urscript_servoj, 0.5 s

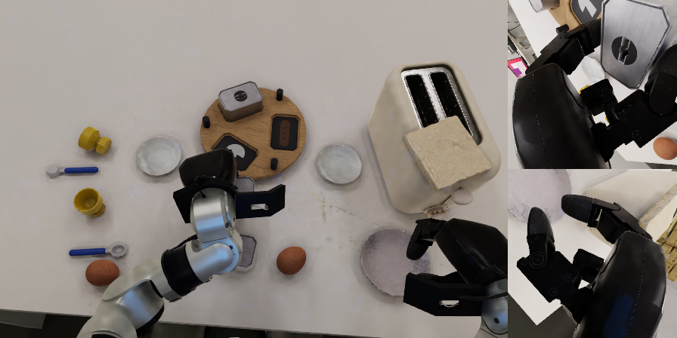R joints 27 -48 -32 -40 -22 15 53, 195 -236 113, -5 26 -97, 99 16 0, 21, tips 5 71 130, 4 99 126, -40 44 61. L joints -30 11 -50 -7 85 75 -58, 314 44 56, 2 -22 -98, -100 -8 0, 53, tips -5 -54 133, -7 -116 135, -41 -42 56. Camera 50 -8 677, 45 3 -89, 6 -100 0
servoj([0.4723, -0.8376, -0.5558, -0.7007, -0.3880, 0.2560, 0.9246]) # right
rq_move(199) # right
set_thumb([0.005, 0.071, 0.130]) # right
set_index([0.004, 0.099, 0.126]) # right
set_middle([-0.040, 0.044, 0.061]) # right
servoj([-0.5269, 0.1833, -0.8657, -0.1209, 1.4838, 1.3011, -1.0142]) # left
rq_move(112) # left
set_thumb([-0.005, -0.054, 0.133]) # left
set_index([-0.007, -0.116, 0.135]) # left
set_middle([-0.041, -0.042, 0.056]) # left

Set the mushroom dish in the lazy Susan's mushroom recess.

rq_move(182) # right
set_thumb([0.005, 0.072, 0.130]) # right
servoj([-0.5458, 0.2233, -0.7477, -0.0942, 1.2180, 1.0728, -0.8269]) # left
rq_move(239) # left
